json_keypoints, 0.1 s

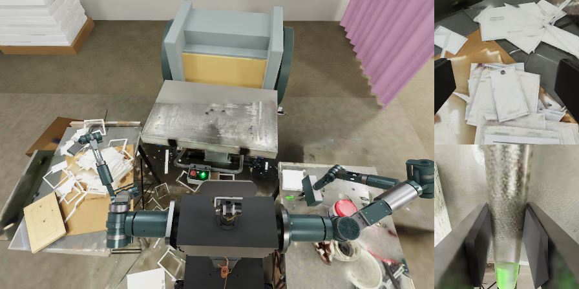R 269 -443 45, -1 18 -98, -100 -5 1, 21. L 515 885 180, 33 58 -75, 87 -50 0, 73. Camera -190 21 1320, 54 3 -84, 3 -100 -1
{"right": {"points": [270.7, -464.0, 163.4, 289.3, -441.9, 45.1, 248.6, -443.8, 45.4]}, "left": {"points": [474.4, 815.7, 269.8, 555.0, 861.4, 180.4, 474.2, 908.2, 180.3]}}

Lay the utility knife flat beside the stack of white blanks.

{"right": {"points": [274.9, -467.7, 150.1, 292.7, -446.8, 32.0, 258.3, -446.2, 32.0]}, "left": {"points": [474.2, 815.7, 269.6, 555.1, 861.3, 180.2, 473.7, 908.3, 180.0]}}
